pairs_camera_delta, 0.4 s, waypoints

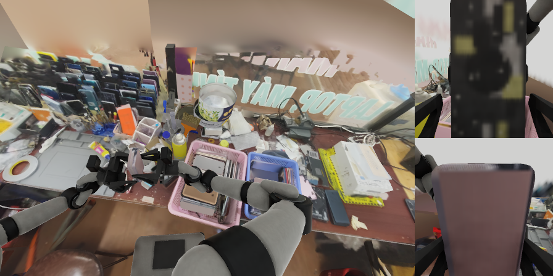R -234 94 565, -97 -9 -24, -7 -83 56, 67. L -251 109 589, 96 -19 -18, 7 84 -54, 89. Camera 814, 8 -55 -83

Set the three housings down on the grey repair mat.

R: position x=+0 y=+0 z=+0 rotation rx=+0.4 ry=-0.1 rz=-0.2 grip=-15 | L: position x=+7 y=+1 z=+0 rotation rx=-0.1 ry=+0.1 rz=+0.1 grip=-36
